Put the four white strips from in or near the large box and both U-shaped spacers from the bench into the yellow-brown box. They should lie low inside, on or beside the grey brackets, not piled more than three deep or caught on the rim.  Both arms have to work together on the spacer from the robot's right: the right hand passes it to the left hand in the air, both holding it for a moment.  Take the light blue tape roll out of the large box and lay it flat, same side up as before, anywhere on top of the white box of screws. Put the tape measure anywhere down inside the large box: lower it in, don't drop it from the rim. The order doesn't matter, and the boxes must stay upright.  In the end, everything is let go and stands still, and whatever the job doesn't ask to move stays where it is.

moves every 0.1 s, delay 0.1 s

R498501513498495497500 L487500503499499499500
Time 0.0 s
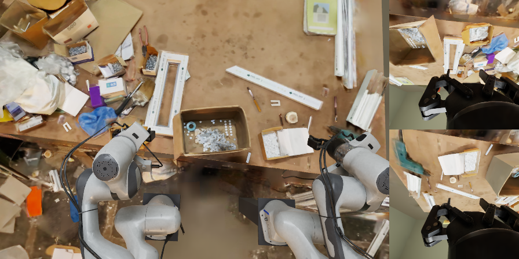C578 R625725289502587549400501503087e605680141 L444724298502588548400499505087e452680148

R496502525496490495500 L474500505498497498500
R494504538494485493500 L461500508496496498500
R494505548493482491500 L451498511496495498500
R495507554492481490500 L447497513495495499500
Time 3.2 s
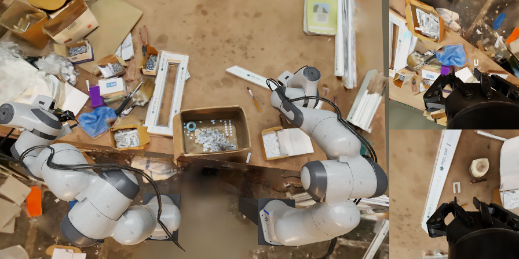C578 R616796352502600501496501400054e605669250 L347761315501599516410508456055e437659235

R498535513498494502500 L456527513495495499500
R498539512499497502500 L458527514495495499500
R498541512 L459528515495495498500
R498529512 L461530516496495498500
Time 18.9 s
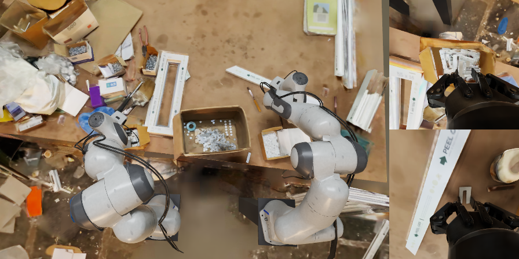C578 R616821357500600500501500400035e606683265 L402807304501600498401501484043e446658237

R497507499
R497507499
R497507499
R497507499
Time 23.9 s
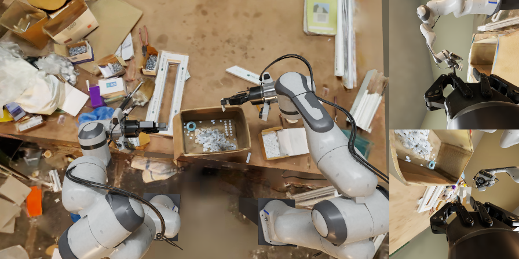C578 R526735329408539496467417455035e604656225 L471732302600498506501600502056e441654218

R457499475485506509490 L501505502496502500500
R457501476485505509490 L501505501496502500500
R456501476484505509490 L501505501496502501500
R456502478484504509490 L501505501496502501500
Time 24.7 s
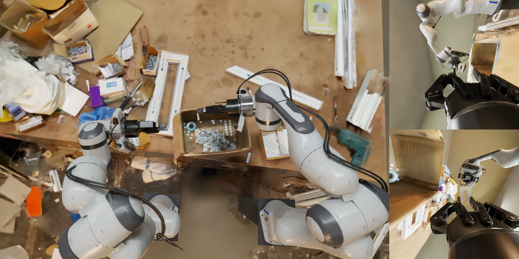C578 R499733318401515497486403479035e600657227 L471732302600498506502600502056e441654218

R468504484487500506490 L501505502496502501500
R473503486488500505490 L501505502496502501500
R477501489490500505490 L500504501497502501500
R479499490490500505490 L500502502497501501500
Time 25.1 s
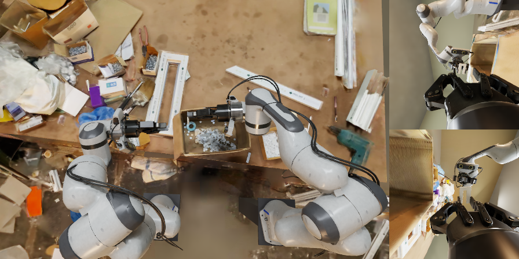C578 R490734315400507497493401488035e598659229 L472733302600498505502600501056e441655219

R481499490491499504490 L499501502
R485499491493498503490 L499499501
R487499492493498502490 L498498501
R488498493494498502490 L498498501
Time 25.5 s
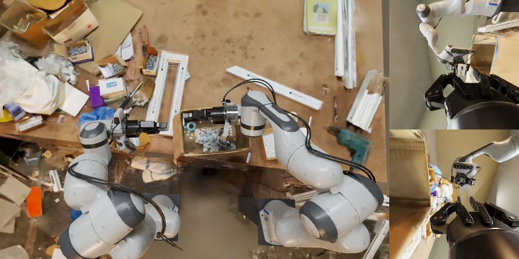C578 R486734313400504498496400493035e596659231 L472734302600499505501600500056e442655220

R487497492493498503490 L498498501
R486497492493498503490 L499498501
R486498491493498503490 L499498501
R488498492494498503490 L499499501
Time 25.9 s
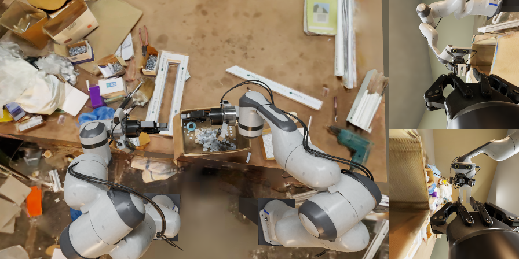C578 R484734312400502498498400496035e596660231 L472733302600499505501600499056e442655220

R491498493495498502490
R493497494496497502490
R495497495496497501490
R495497495496497501490
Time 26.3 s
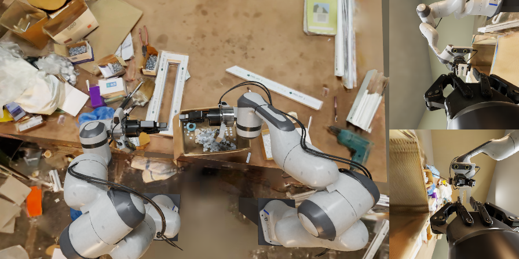C578 R483734312400501498499400497035e595660232 L472733302600499505501600499056e442655220

R496497495496497501490
R496498494496497501490
R496498494496497501490
R496498494496497501490
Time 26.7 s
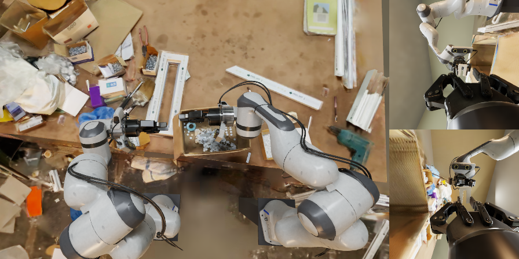C578 R483734312400501498499400497035e595660232 L472733302600499505501600499056e442655220

R496498494496497501490
R496497494496497501490
R497498495497498500490
R497499496
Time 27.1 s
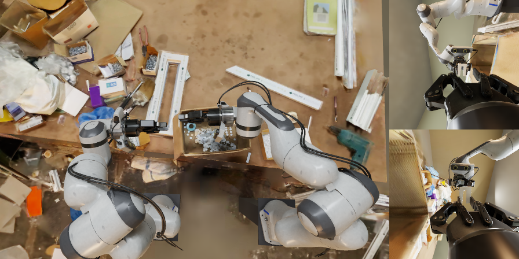C578 R482734311400499497501400499035e595660232 L472733303600499505501600499056e442655220

R498500497
R499500497
R499500497
R499500497
R499500497
R499500497
R499500497
R500500498
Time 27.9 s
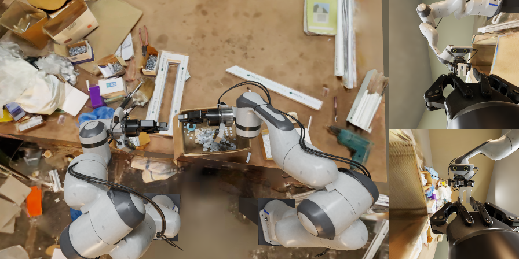C578 R482734311400499497501400500035e595660232 L472733302600499505501600499056e442655220

hold
hold
hold
hold
hold
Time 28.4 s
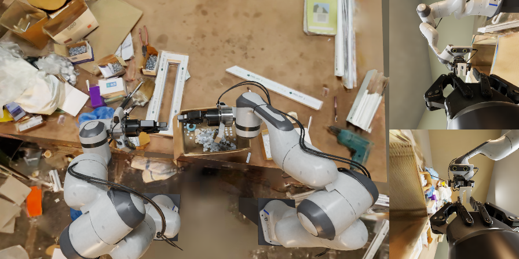C578 R481734311400500496500400500035e595660232 L472733302600499505501600499056e442655220

hold
hold
hold
hold
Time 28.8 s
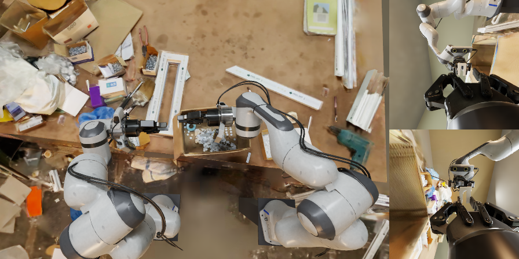C578 R482734311400500496500400500035e595660232 L472733302600499504501600499056e442655220

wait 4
L510500500501500500500
L518500500502500500500
L524500500
L526499500
L525497500502498498500
L522495502502497497500
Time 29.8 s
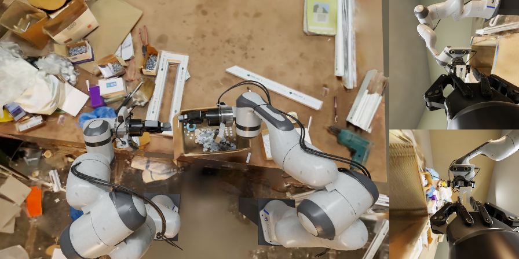C578 R482734311400500496500400500035e595660232 L477734302600501502499600499056e442654219

L518495502502497497500
L516495503502497497500
L515496504501497498500
L515496504501497498500
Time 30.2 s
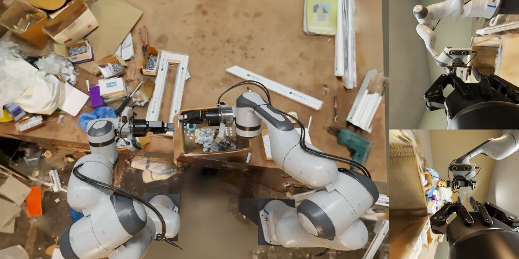C578 R482733311400500496500400500035e595660232 L480734302600501501499600500056e442654217

L515496504501497498500
L515495504501497497500
L513495503501497497500
L512496503501497497500
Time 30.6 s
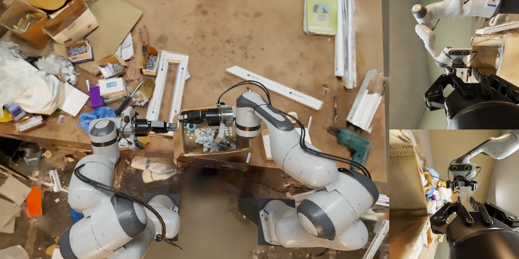C578 R482733311400500496500400500035e595660232 L482734302600501501499600500056e443654217

L510496503500497497460
L509496504500497497460
L508496504501497498460
L508496504501497498460
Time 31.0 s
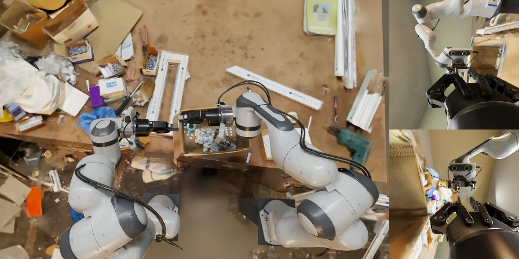C578 R482734311400501496499400500034e595660232 L483734302600501501499600501033e443654216

R499498499 L507498503500497498467
R498499499 L507498503500497498468
R499499499 L507498503500497498468
R499499499 L507498503500497498490
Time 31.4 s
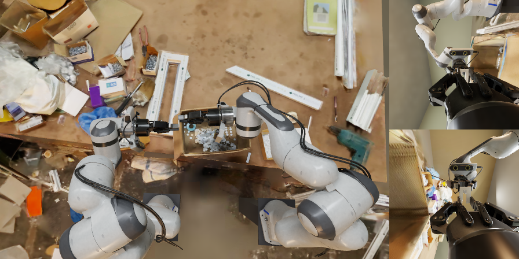C578 R482734311400501496499400500034e595660232 L483734302600501502499600501032e442654216

R499499499 L507498503500497498490
R499499499 L507498503500497498490
R498499499 L507498503500497498490
R498499498 L507498503
R497499497 L505498502
R496499496 L505498500500500499471
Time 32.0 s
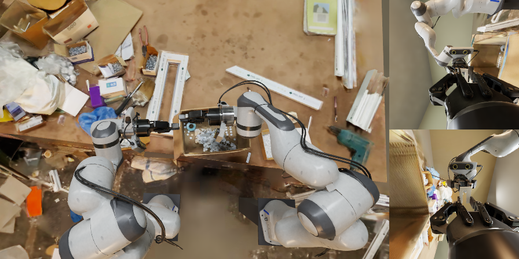C578 R483734312400501497499400500034e595660232 L483734303600500505500600501019e442654215

R496499496 L505496499500501498480
R495499496 L505496499500501498488
R495499496 L505498498
R495499496 L505498498
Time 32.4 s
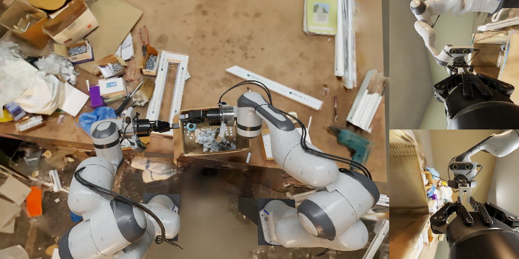C578 R483734312400501497499400500034e595660232 L483734303600500505500600501000e442654215

R495499496 L505498498
R495499496 L502498498
R495499496 L498498498
R495499496 L496498498
R495499497 L493498498500502499525
R497499498 L491498497500502499525
R498499500 L492498497500502499540
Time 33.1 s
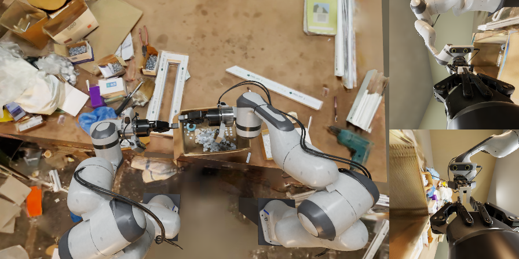C578 R482734310400501496499400500034e595660232 L482734303600500507500600501012e442654214

L494498496500503499540
R501500503 L495498496500503499536
R502500504 L495498496500503499526
R503500505 L495498496500503499517
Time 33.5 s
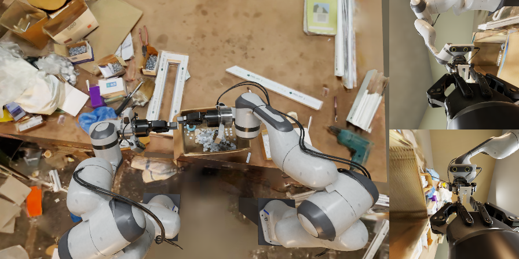C578 R481734309400500495500400500034e595660232 L482734303600500507500600501050e442654214

R504500506 L495498496500503499507
R504500507 L495498496500503499500
R504500507 L495499497500503500500
R504500507 L495501498
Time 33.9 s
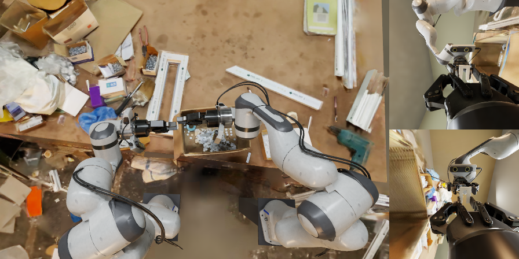C578 R481734309400500495500400500034e595660232 L481733302600498506502600501057e442654214

R504500507 L496502499
R504500507 L497502500
R503500506 L498502500
R502500504 L498502500
